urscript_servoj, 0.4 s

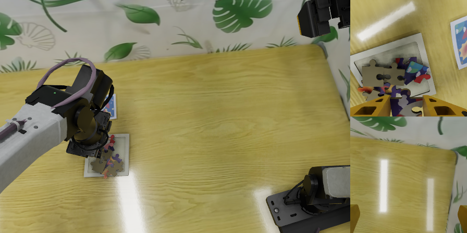R joints -14 78 97 -83 -6 -11, 279 -361 312, 45 0 -89, -2 -100 -1, 94. L joints -36 96 64 -51 -3 -97, 260 132 74, 12 -1 -99, 87 -49 11, 29. Camera -14 23 753, 38 -11 -92, -28 -96 0
servoj([-0.2385, 1.3592, 1.6908, -1.4499, -0.0971, -0.1893]) # right
rq_move(0) # right
servoj([-0.6355, 1.6828, 1.1093, -0.8911, -0.0588, -1.6903]) # left
rq_move(177) # left

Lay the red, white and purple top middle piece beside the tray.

servoj([-0.6447, 1.6969, 1.1275, -0.8989, -0.0572, -1.6371]) # left
rq_move(186) # left
